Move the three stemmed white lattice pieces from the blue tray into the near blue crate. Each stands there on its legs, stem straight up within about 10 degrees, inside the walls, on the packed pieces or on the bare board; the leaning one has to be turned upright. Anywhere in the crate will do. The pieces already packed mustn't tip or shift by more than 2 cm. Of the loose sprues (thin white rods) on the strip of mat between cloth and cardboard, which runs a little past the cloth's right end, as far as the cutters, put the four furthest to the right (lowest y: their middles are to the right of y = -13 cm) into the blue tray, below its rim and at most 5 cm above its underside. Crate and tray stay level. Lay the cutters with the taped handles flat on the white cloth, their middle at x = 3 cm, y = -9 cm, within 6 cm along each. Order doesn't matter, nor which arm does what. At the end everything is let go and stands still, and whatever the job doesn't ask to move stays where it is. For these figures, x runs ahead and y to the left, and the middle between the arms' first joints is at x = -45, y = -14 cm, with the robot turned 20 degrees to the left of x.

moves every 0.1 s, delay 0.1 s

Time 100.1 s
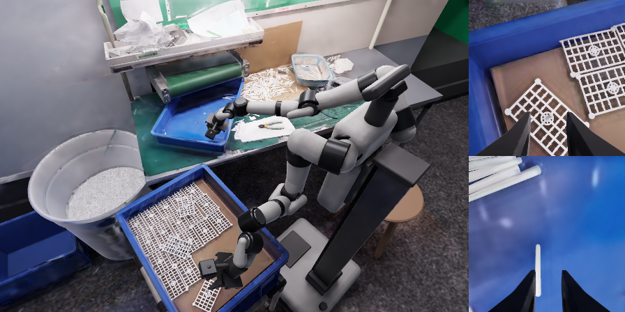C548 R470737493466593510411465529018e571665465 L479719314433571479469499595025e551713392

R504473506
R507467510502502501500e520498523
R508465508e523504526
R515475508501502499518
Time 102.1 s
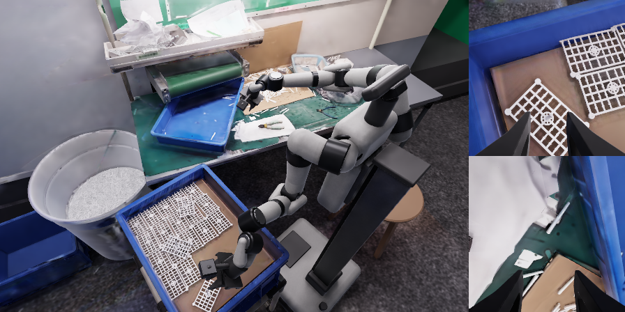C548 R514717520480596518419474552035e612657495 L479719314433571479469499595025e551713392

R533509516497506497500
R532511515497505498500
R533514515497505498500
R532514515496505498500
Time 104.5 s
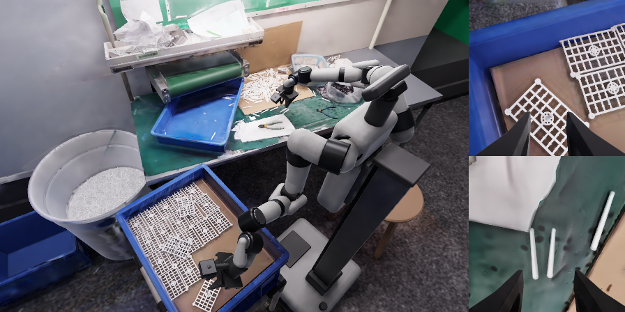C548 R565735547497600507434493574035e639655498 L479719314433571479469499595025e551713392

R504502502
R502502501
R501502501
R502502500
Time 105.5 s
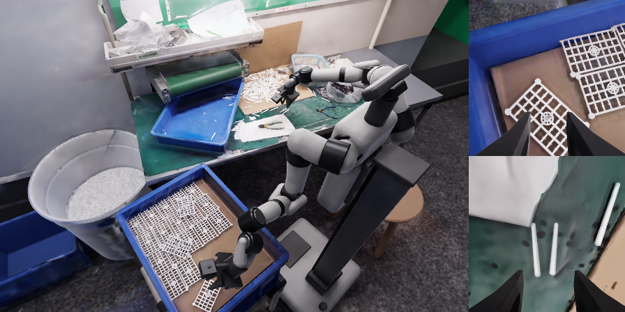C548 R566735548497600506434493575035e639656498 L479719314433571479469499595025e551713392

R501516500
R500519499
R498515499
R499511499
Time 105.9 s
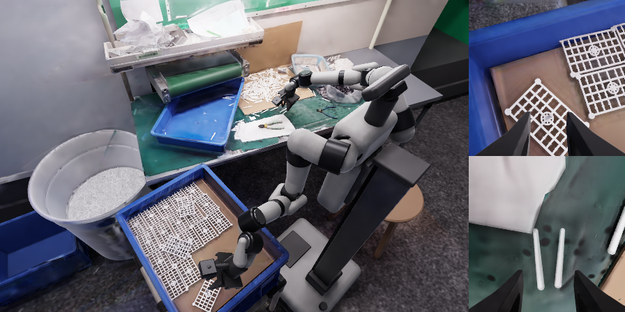C548 R567741548497600505435494576035e639658498 L479719314433571479469499595025e551713392

R499507501
R498505501
R498504501
R498504500
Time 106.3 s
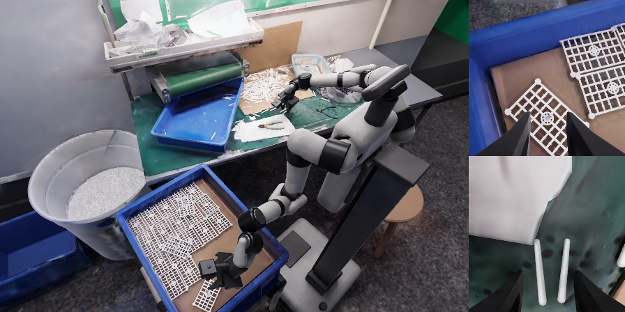C548 R567744548497600505435494576035e638660497 L479719314433571479469499595025e551713392

R499504499500499500495
R499504499499499500495
R500504499499499499494
R500503498500500499494
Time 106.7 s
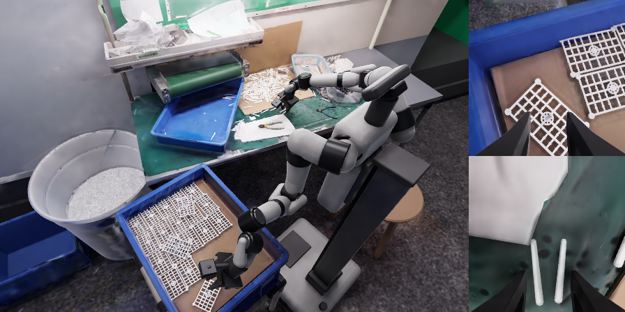C548 R567744549497600505435494576030e638660498 L479719314433571479469499595025e551713392

R501502498500500499495
R500501498500499500494
R500501498500499500494
R499501498500499500494
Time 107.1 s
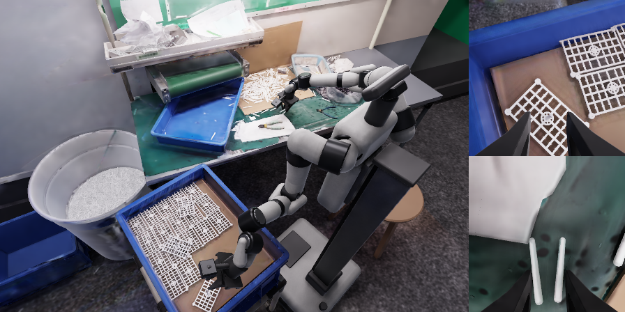C548 R567744549497600505435494576022e637660498 L479719314433571479469499595025e551713392

R498501498500499500494
R499501498500499500494
R499501498500500500495
R499501499500500500495
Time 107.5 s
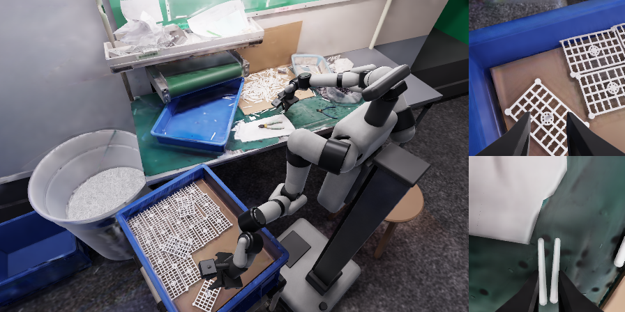C548 R567744549497600505435494576012e638660498 L479719314433571479469499595025e551713392

R499501499500500500495
R500500499500500500495
R500500500500500500495
R500500499500500500495
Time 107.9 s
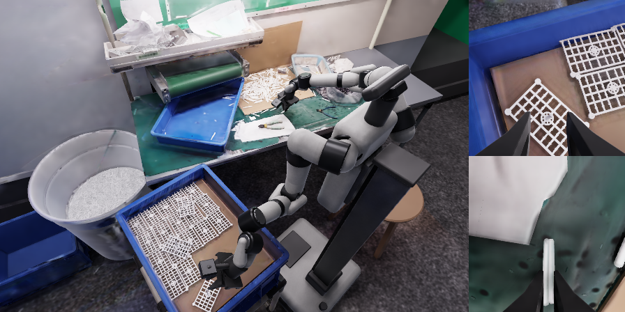C548 R567744549497600505435494576007e638660498 L479719314433571479469499595025e551713392

R500501499500500500495
R500494499500500500507
R500487500
R500476501
R502469503
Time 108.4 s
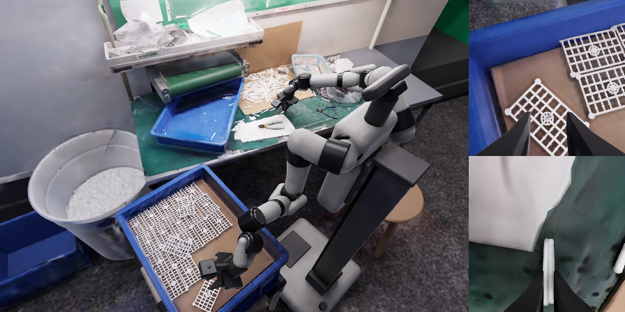C548 R567743547497600505435494575007e638659498 L479719314433571479469499595025e551713392

R501469504
R501475502
R502487500
R502495500
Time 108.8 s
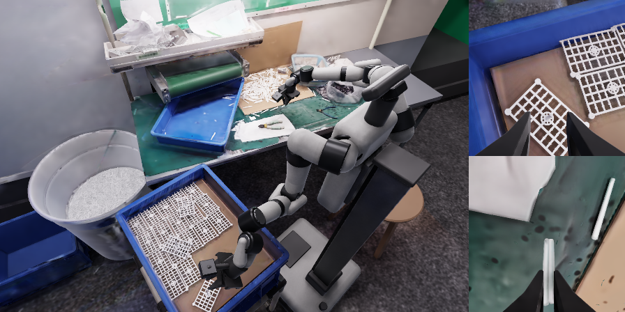C548 R566733548496600506435493575007e640655498 L479719314433571479469499595025e551713392

R502498499
R502498500
R502498500
R502498500
R501498501
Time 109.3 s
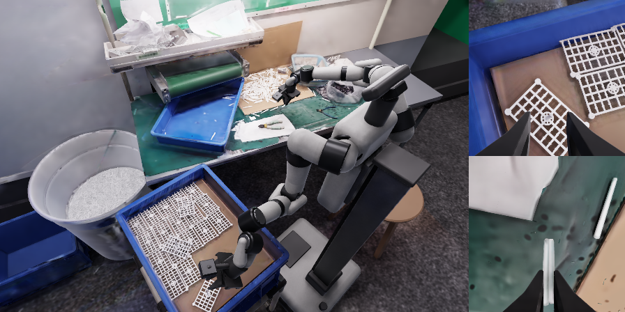C548 R567733548497600505435494575007e640654498 L479719314433571479469499595025e551713392

R500498501
hold
hold
hold
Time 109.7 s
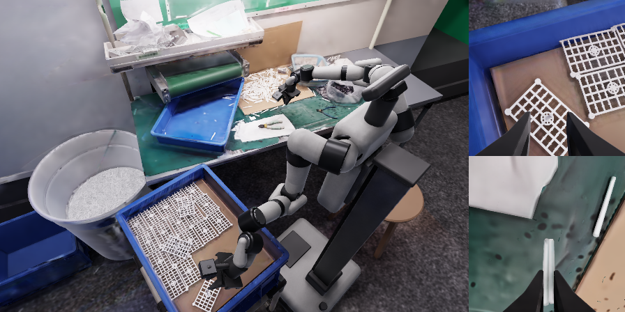C548 R567733548497600505435494576007e640654498 L479719314433571479469499595025e551713392

hold
R496499498500499500500
R492498495501498500500
R484495492502497501500
R476494488502496502500
R468491485503494504500
R467490484503494504500
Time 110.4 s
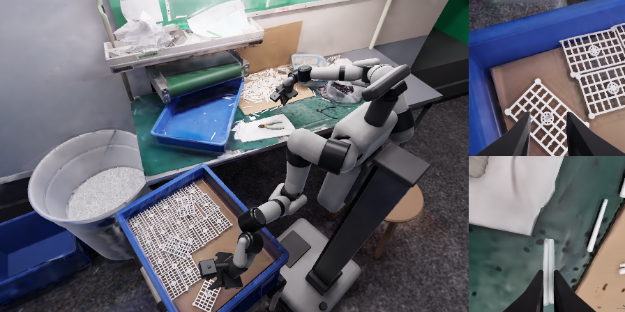C548 R562731545496600506433493574007e638654498 L479719314433571479469499595025e551713392

R466491484504494503500
R465491485504494503500
R464490483504493504500
R465489484504493504500
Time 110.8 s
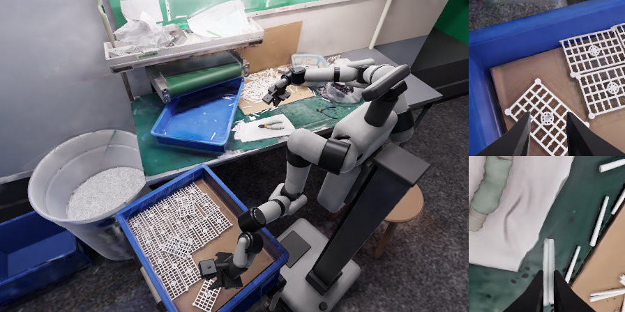C548 R550728538492599508428488569007e633655498 L479719314433571479469499595025e551713392

R466490484504494504500
R465490484504494504500
R465490484504494504500
R465489484503494504500
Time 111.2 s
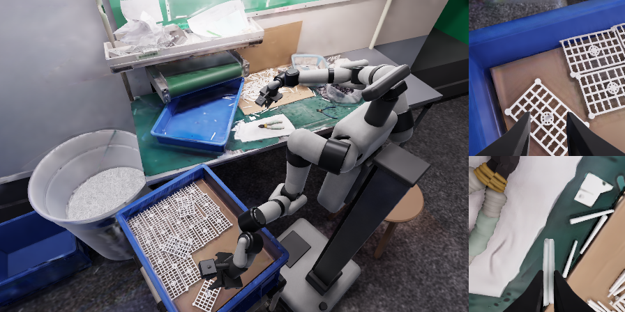C548 R538725531487599511424483562007e628656498 L479719314433571479469499595025e551713392

R466490485504494504500
R467491486504495504500
R467492486504495504500
R467491486504495504500
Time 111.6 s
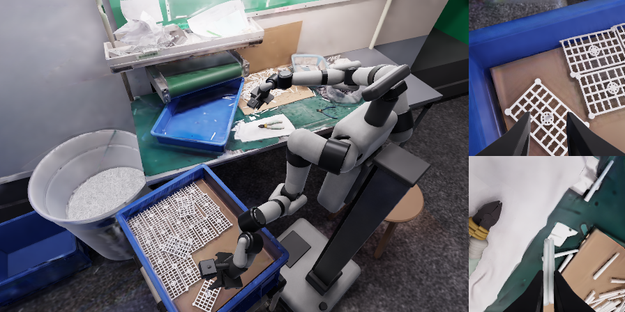C548 R525721524482598513420478556007e620656497 L479719314433571479469499595025e551713392

R467492486503494503500
R467493485503495503500
R467496484503495503500
R466497481502494503500
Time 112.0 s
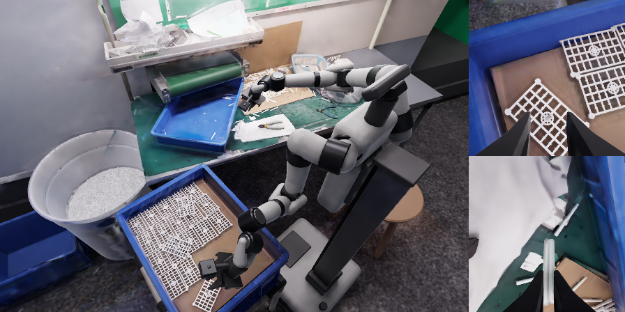C548 R513719518478596515417473550007e612657495 L479719314433571479469499595025e551713392

R467499481502494503500
R467499482502495503500
R466499482501495503500
R466500481501494503500
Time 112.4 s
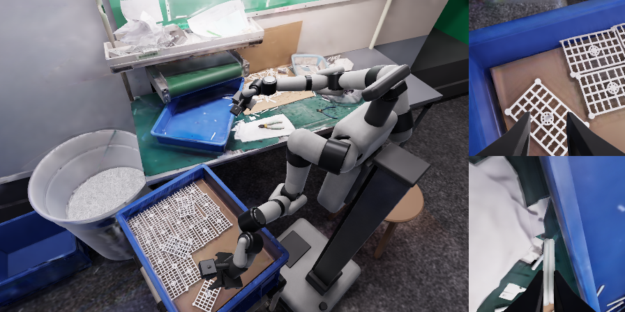C548 R502719511475596514415471544007e603659492 L479719314433571479469499595025e551713392

R466499481502494504500
R466498481502495504500
R465498482501495504500
R465498481501495504500
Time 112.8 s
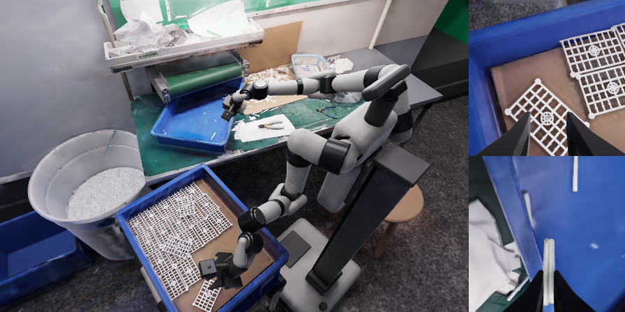C548 R490719503471595514413468537007e593660486 L479719314433571479469499595025e551713392

R467500482501496503500
R469503481500496503500
R473510486500496503500
R477516489500497502500
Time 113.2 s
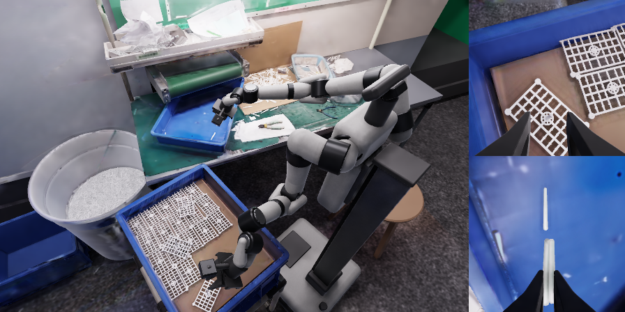C548 R478720497468594513412465532007e583660479 L479719314433571479469499595025e551713392

R485524494
R488525496
R491521497
R494517497
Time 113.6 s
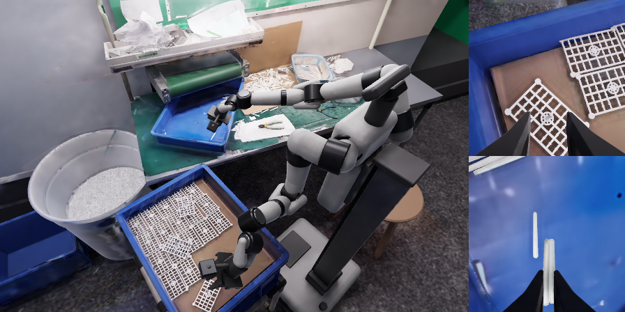C548 R473728496467594513411465531007e576660471 L479719314433571479469499595025e551713392

R493513496
R494512497
R496511496
R496510496
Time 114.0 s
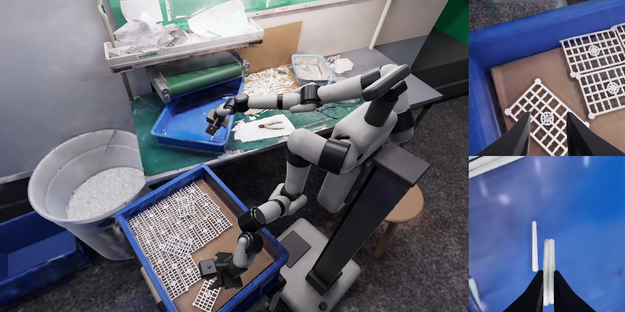C548 R471733496467594513412465531007e572660467 L479719314433571479469499595025e551713392

R498507498
R499509497
R499509497
R498510497
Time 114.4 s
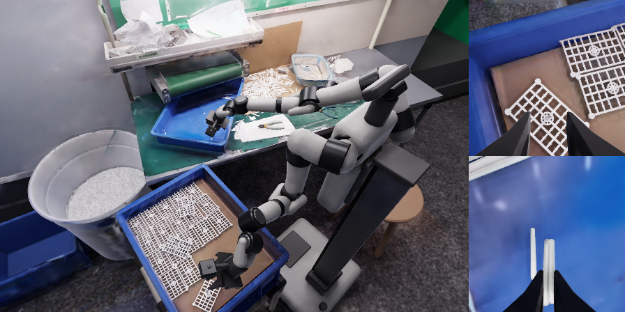C548 R470736496467593513412464530007e571663465 L479719314433571479469499595025e551713392

R498506497
R497502496500499501514
R497500496500499501512
R498500498500499501508
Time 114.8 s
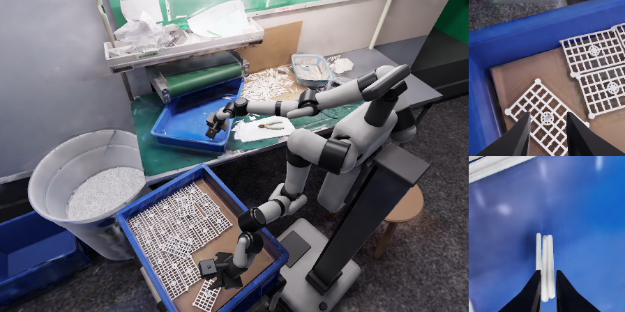C548 R471738496467593513412464531014e571665464 L479719314433571479469499595025e551713392

R498500498
R498499499
hold
hold
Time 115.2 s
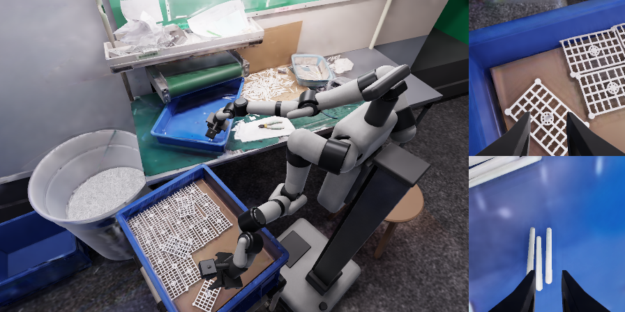C548 R470738496467593513412464530018e571666464 L479719314433571479469499595025e551713392

hold
hold
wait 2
R501495500
R502490500
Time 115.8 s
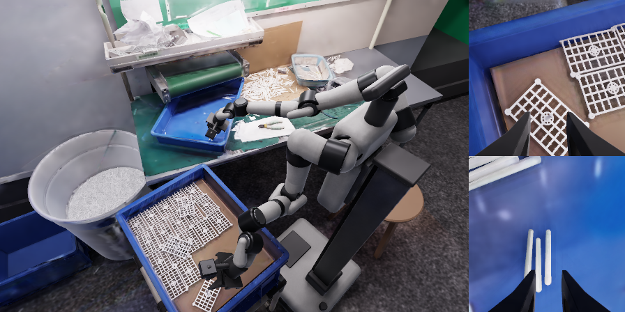C548 R470738495466593512411464530018e571665465 L479719314433571479469499595025e551713392

R504479505
R506472510
R510469513502502499500e521499524
R511465514502503500500e524506527
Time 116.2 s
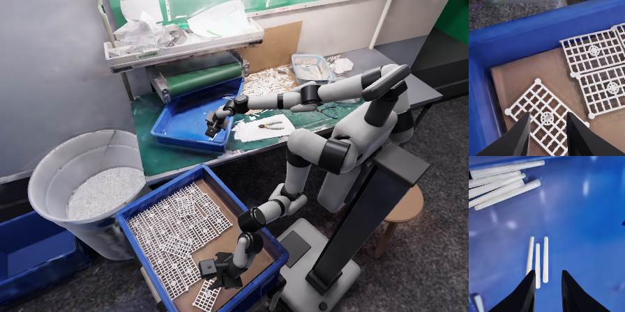C548 R470730492466593510411464529018e573659468 L479719314433571479469499595025e551713392

R517475513501503499500
R524488516500504496500
R530493526500507496500
R530494526500508496500
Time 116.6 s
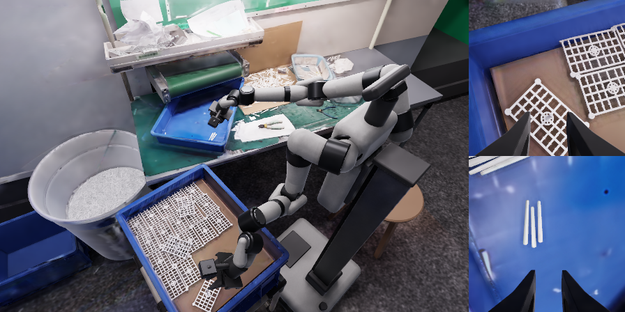C548 R475720496466593512413464533018e582660477 L479719314433571479469499595025e551713392

R532497526500508496500
R534500527500508496500
R535500527500508496500
R535500528500508496500
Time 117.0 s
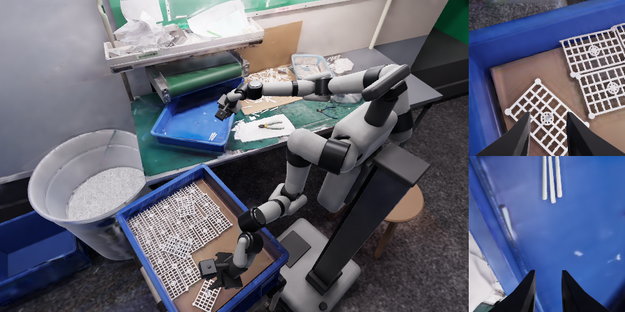C548 R486718504470594514415467542018e590660484 L479719314433571479469499595025e551713392

R534499527500508496500
R534499526499509496500
R534500525499509495500
R534500525499508495500
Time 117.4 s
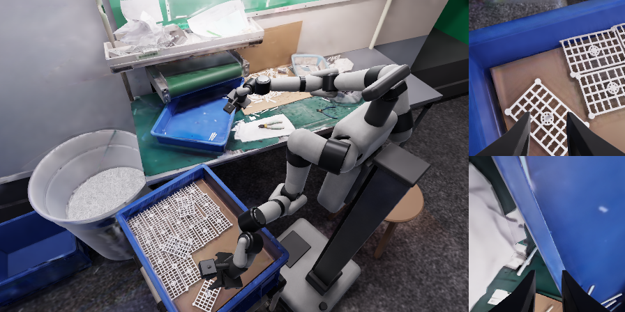C548 R498717514476596516419471551018e598659490 L479719314433571479469499595025e551713392

R534501525499508496500
R534502524499508497500
R534506524498508496500
R534509523497508496500
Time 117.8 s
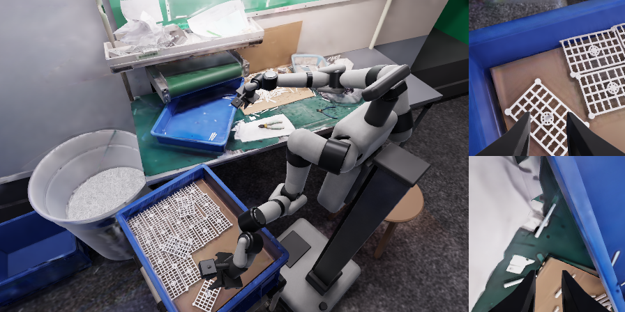C548 R510718523481597517423475559018e606657493 L479719314433571479469499595025e551713392

R533512522497508497500
R533513522497508497500
R533515522496508497500
R533514521496508497500
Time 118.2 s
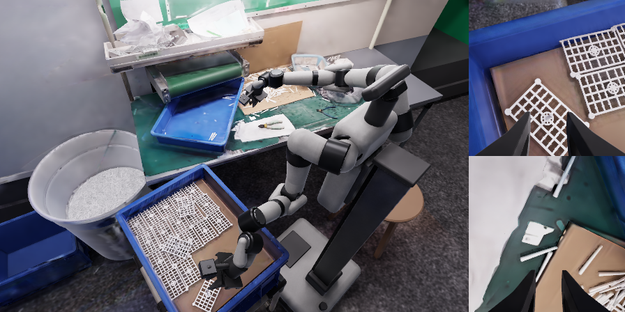C548 R521722531486598515428479566018e612657495 L479719314433571479469499595025e551713392

R534514522497508497500
R534515522497508497500
R533515522496508497500
R533515523496508497500
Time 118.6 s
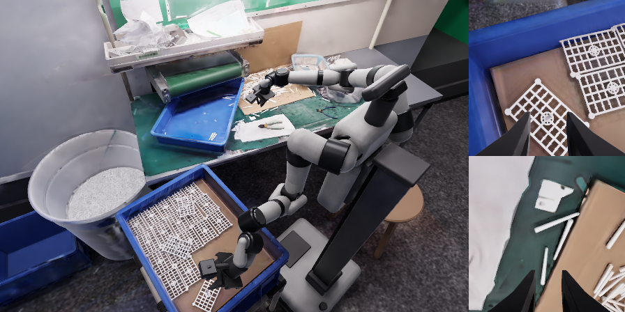C548 R532727538490599512434484573018e618658497 L479719314433571479469499595025e551713392

R533514522496508497500
R530513518497507497500
R524511514497505497500
R519508511497504498500
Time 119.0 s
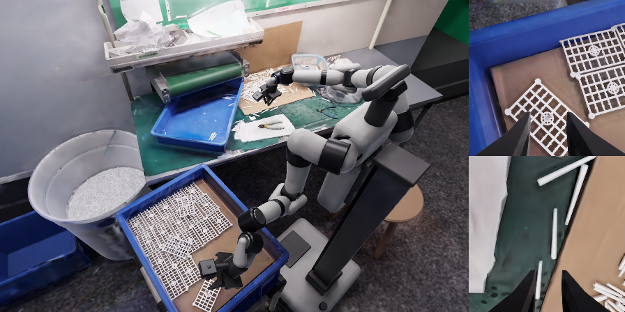C548 R542731546494599509440489579018e621659497 L479719314433571479469499595025e551713392

R517507509498504499500
R515506508498504499500
R513506508499504498500
R511504507499503499500
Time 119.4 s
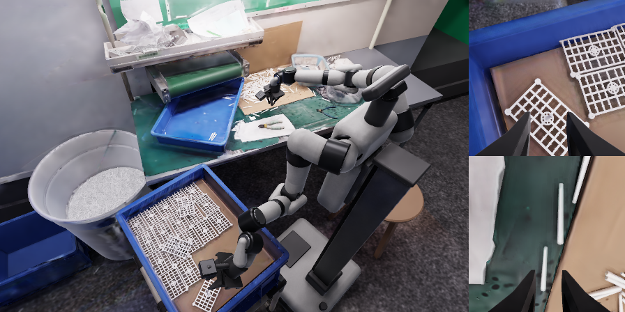C548 R547734548495600507443491582018e623660497 L479719314433571479469499595025e551713392

R508502505
R508502505
R509503506499502499500
R511504507499503498500
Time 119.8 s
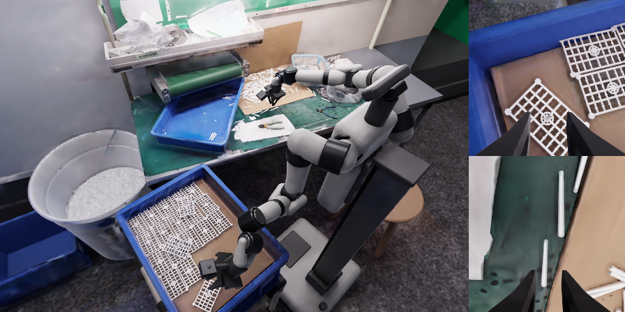C548 R549734550495600507444492582018e623660498 L479719314433571479469499595025e551713392

R510503506499503499500
R506502503
R504501502
R504501501
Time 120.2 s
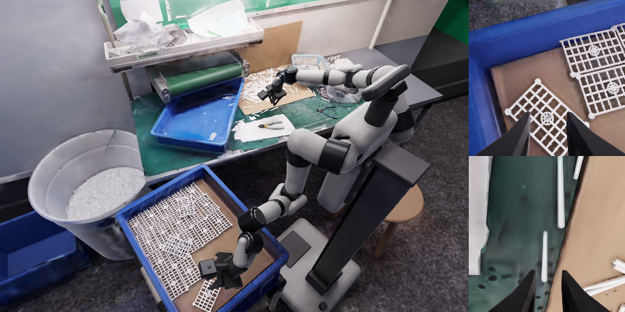C548 R550735551496600506445493583018e623660498 L479719314433571479469499595025e551713392

R504500501
R504500502
R503500502
hold
hold
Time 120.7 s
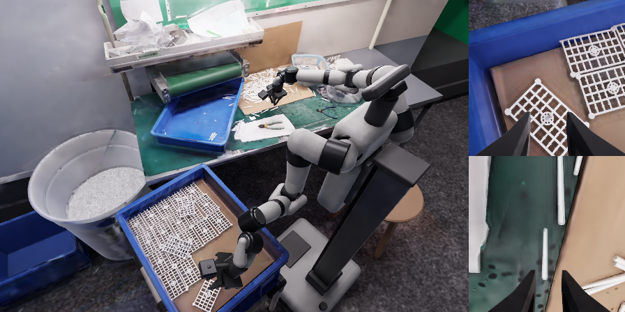C548 R551735551496600506446493584018e623660498 L479719314433571479469499595025e551713392

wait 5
R501505499
R501510499
R502517498500501500500
R502521498
R499517498
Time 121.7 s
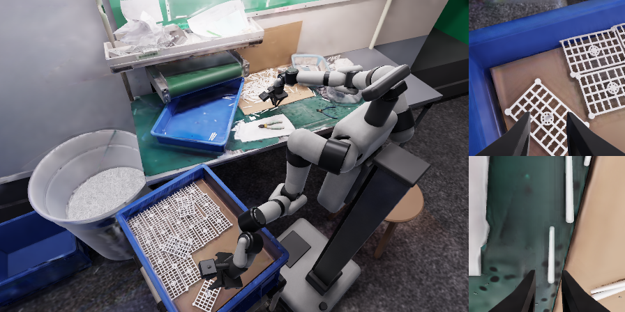C548 R553739551498600504447495585018e623662497 L479719314433571479469499595025e551713392

R498512500
R498507502
R498506502
R498506501
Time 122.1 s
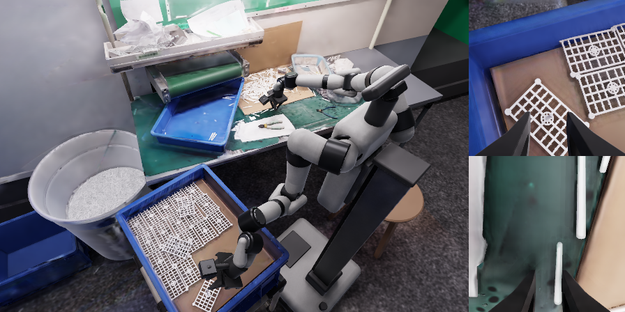C548 R553744550497600504447495585018e622664497 L479719314433571479469499595025e551713392

R498505501
R498503501501500500495
R499503501501500500495
R499503501501500500494
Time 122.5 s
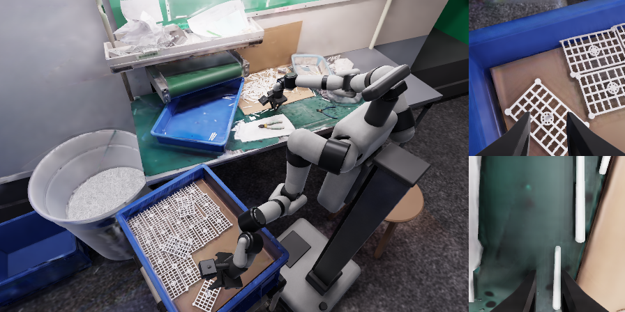C548 R553744551497600504448495585015e622665497 L479719314433571479469499595025e551713392

R499503500501500500495
R499503500501499500495
R499503500502499500495
R500503500
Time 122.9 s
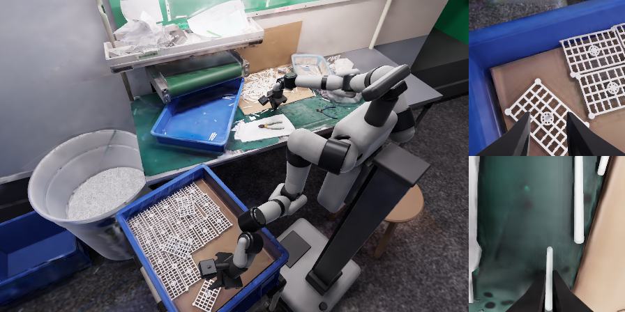C548 R553744551497600504448495585004e621665497 L479719314433571479469499595025e551713392

hold
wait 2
R500495499
R500488499
R499478498
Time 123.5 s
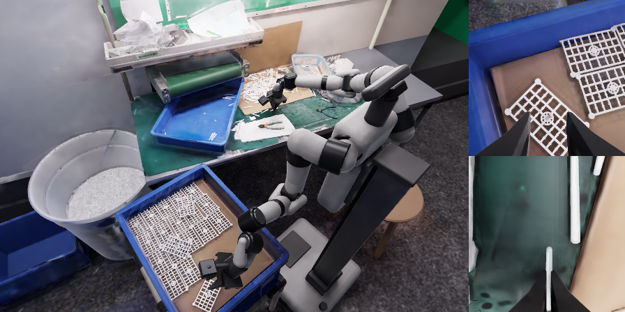C548 R552744551497600505447494585003e622664497 L479719314433571479469499595025e551713392

R501470500
R500468502
R499473502
R500486499
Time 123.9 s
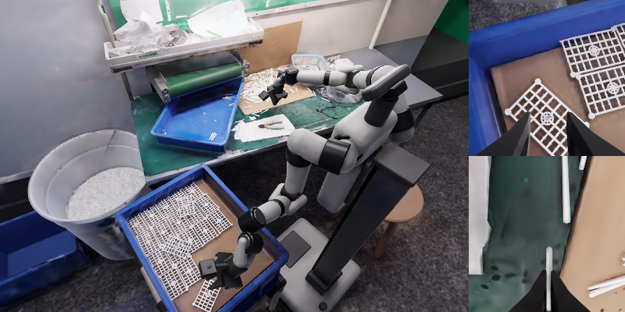C548 R552735551497600506447493585003e624661498 L479719314433571479469499595025e551713392

R500494498
R500498497
R500498497
R500498497
R500497497
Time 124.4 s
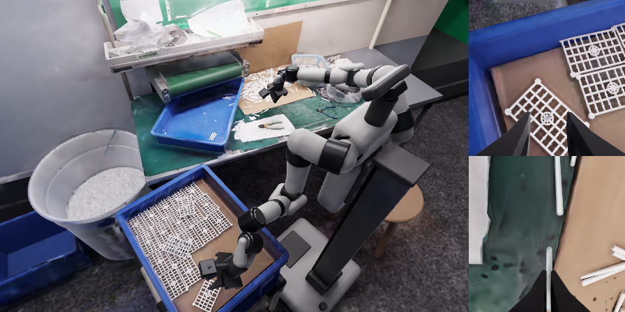C548 R552733552497600507447493585003e624659498 L479719314433571479469499595025e551713392

R500498498
hold
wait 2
R496498497
R492497495500498501500
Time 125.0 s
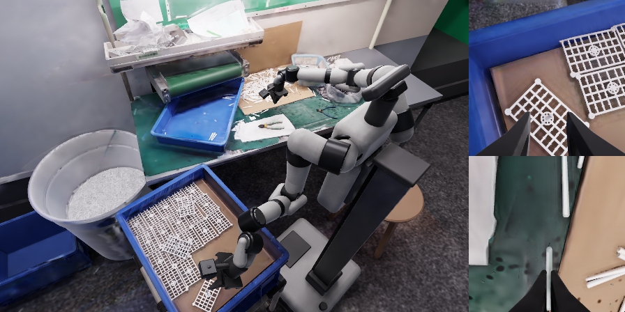C548 R552733551497600506447494585003e625659498 L479719314433571479469499595025e551713392

R483494490501496502500
R477491487503494503500
R470489483504492503500
R467488482504492504500
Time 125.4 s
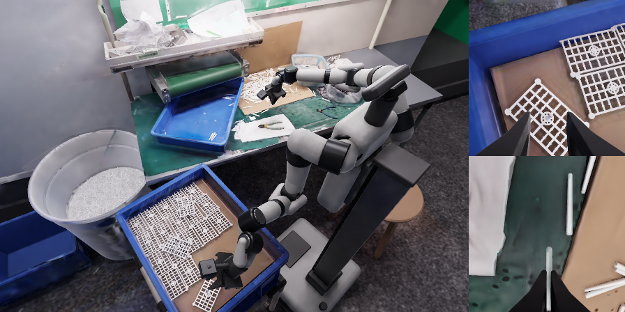C548 R548732546496600506443493582003e624659498 L479719314433571479469499595025e551713392

R466488483504492504500
R466488483505492504500
R466487483505492504500
R466487482505492504500
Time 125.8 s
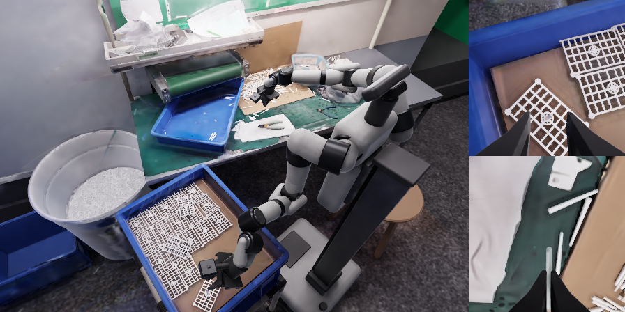C548 R536728538491599509435488575003e620658497 L479719314433571479469499595025e551713392

R466487483505492504500
R466487482504492504500
R466487482504492505500
R466487482505492505500
